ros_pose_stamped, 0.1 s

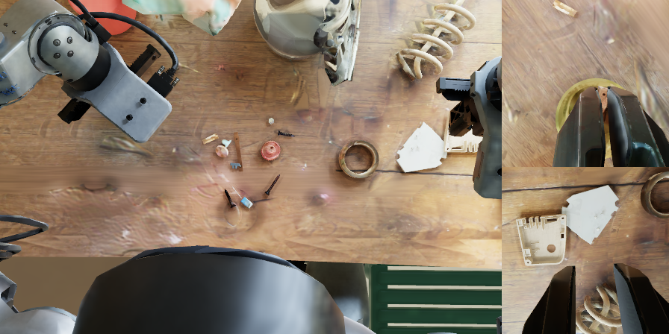R 216 -216 142, -19 1 -98, 4 100 0, 19. L 222 128 77, -28 -34 -90, -79 61 2, 5. Camera 141 -4 705, 4 1 -100, 5 -100 -1
right_pose: {position: {x: 0.2155, y: -0.2159, z: 0.1417}, orientation: {x: -0.022, y: -0.995, z: 0.000, w: 0.098}}
right_gripper: {position: 0.0186}
left_pose: {position: {x: 0.2222, y: 0.1280, z: 0.0775}, orientation: {x: 0.433, y: -0.874, z: 0.091, w: 0.204}}
left_gripper: {position: 0.0047}

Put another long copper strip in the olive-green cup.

right_pose: {position: {x: 0.2155, y: -0.2158, z: 0.1418}, orientation: {x: -0.023, y: -0.995, z: -0.001, w: 0.098}}
right_gripper: {position: 0.0178}
left_pose: {position: {x: 0.2257, y: 0.1317, z: 0.0713}, orientation: {x: 0.466, y: -0.846, z: 0.122, w: 0.230}}
left_gripper: {position: 0.0000}
